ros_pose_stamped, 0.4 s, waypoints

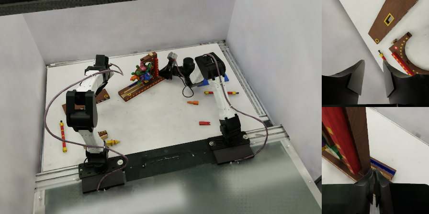R 511 -77 47, 49 87 -4, 87 -49 0, 0. L 341 324 169, 52 39 -76, -49 -59 -64, 38. Camera -595 162 1148, 61 -14 -78, -22 -98 0
right_pose: {position: {x: 0.5112, y: -0.0767, z: 0.0474}, orientation: {x: -0.622, y: -0.364, z: -0.598, w: 0.350}}
right_gripper: {position: 0.0000}
left_pose: {position: {x: 0.3411, y: 0.3245, z: 0.1692}, orientation: {x: -0.872, y: 0.345, z: -0.183, w: 0.294}}
left_gripper: {position: 0.0381}

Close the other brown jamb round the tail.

right_pose: {position: {x: 0.5112, y: -0.0767, z: 0.0475}, orientation: {x: -0.622, y: -0.364, z: -0.599, w: 0.350}}
left_pose: {position: {x: 0.2384, y: 0.3581, z: 0.1352}, orientation: {x: -0.990, y: 0.094, z: -0.006, w: 0.104}}
left_gripper: {position: 0.0376}
